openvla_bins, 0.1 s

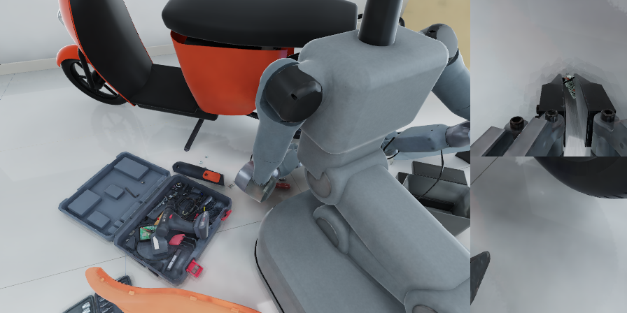R 469 -63 1371, -55 1 84, 73 -49 48, 101. L 132 20 1412, -37 10 92, 84 -38 38, 9. Camera 1033, 0 -70 -71

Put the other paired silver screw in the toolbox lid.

128 128 128 128 128 128 255 129 126 127 129 128 128 0
